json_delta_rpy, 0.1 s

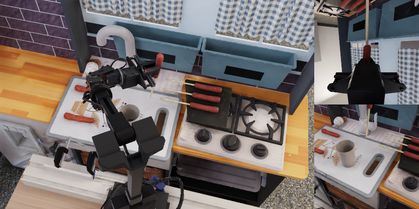R 296 19 233, 64 -73 -24, 76 65 4, 11. Camera -223 -94 878, 54 11 -84, 22 -98 1

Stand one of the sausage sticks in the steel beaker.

{"arm": {"position": {"x": -0.3, "y": 2.6, "z": 1.3}, "rotation": {"roll": -0.8, "pitch": -0.4, "yaw": 0.6}, "grip": 0.11}}
